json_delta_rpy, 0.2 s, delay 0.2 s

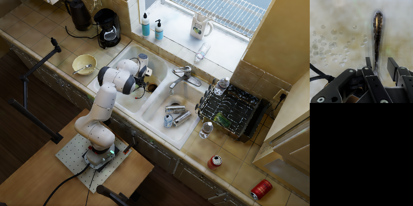R 572 199 -201, -17 5 -98, 29 96 0, 32. Camera -112 -551 1417, 35 29 -89, 64 -77 0

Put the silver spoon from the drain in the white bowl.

{"arm": {"position": {"x": 0.2, "y": 0.7, "z": -14.4}, "rotation": {"roll": -0.2, "pitch": -0.4, "yaw": -0.4}, "grip": 0.37}}
